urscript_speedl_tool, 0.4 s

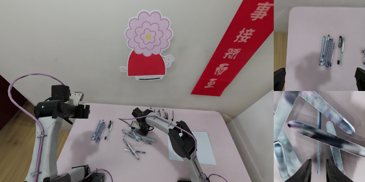R 73 877 344, 1 100 -2, 37 1 93, 18. L -295 585 343, 1 88 48, 100 1 -4, 90. Camera 896, 2 76 65, 100 -3 0

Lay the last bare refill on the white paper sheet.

speedl(in_tool([0.001, 0.001, 0.010, -0.01, 0.00, 0.02]), a=5) # right
rq_move(202) # right
speedl(in_tool([0.000, 0.000, 0.000, 0.00, 0.00, 0.00]), a=5) # left
rq_move(0) # left
